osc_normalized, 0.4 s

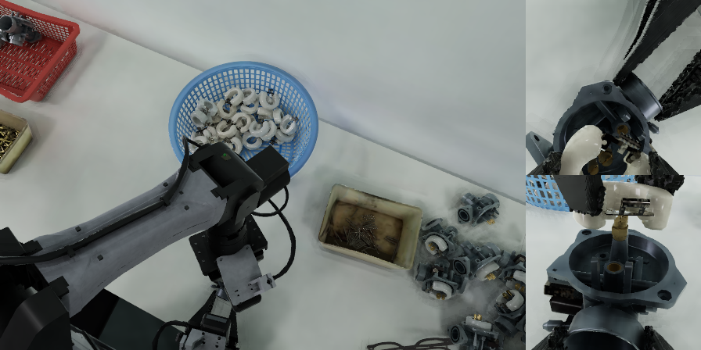R 192 94 36, 96 19 -21, 20 -98 1, 37. L 238 97 95, -28 -15 -95, -77 62 13, 40. Camera 160 -5 770, 34 18 -92, 44 -90 -1

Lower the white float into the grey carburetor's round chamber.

[0.000, 0.000, 0.000, 0.000, 0.000, 0.000, 0.29, -0.002, 0.000, -0.058, 0.000, 0.000, 0.000, 0.24]
